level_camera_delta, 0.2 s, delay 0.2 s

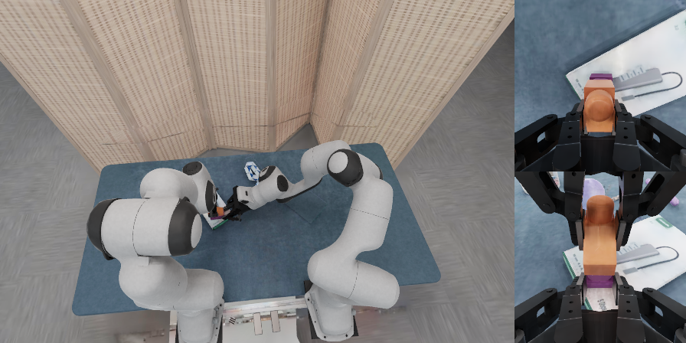R -161 1148 502, -76 65 -10, -13 0 99, 29. L -201 1106 497, 10 99 -3, -14 5 99, 28. Camera 1190, -1 85 53, 100 1 0

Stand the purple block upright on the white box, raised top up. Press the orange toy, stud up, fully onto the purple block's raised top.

R499499502500501500472 L501509500503502506472
